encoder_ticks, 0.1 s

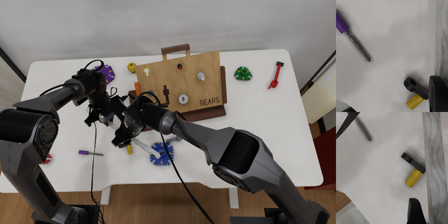R joints 58 134 -112 8 53 6, 261 172 150, 4 34 -94, 76 -62 -19, 38. L joints -10 116 -71 6 58 -64, 326 263 109, -17 7 -98, 76 -62 -18, 13. Camera 14 -10 873, 41 6 -91, 2 -100 -6
2709,3573,775,2145,2651,2112,38,1935,3365,1244,2113,2703,1314,13

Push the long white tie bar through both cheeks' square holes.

2712,3592,772,2146,2633,2111,38,1935,3365,1244,2113,2703,1314,0
